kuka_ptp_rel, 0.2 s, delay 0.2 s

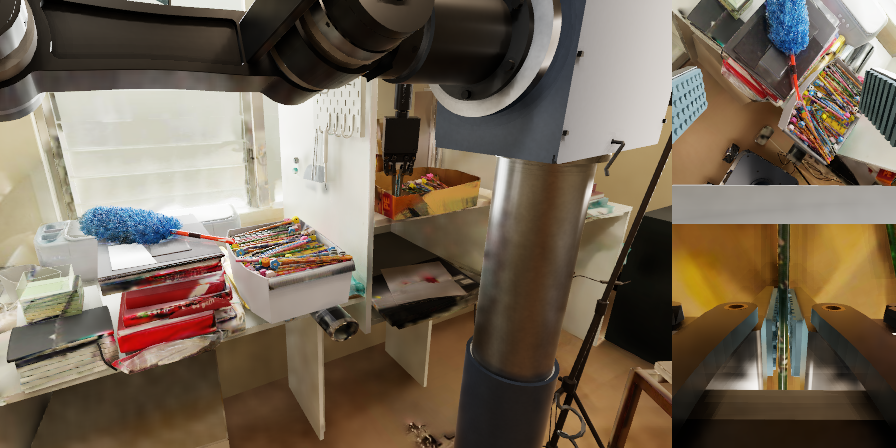R joints 2 77 -61 87 90 81, 486 -156 247, 7 -3 -100, -54 -84 -1, 6. L joints -72 0 -106 76 -127 121, 297 493 616, 55 -2 -84, 50 -79 34, 84. Camera -302 599 517, 78 -54 -33, -57 -82 0

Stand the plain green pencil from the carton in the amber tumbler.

R: PTP_REL {A1 1.16, A2 0.21, A3 0.85, A4 0.84, A5 0.79, A6 -0.66}
R: GRIP(2.0)
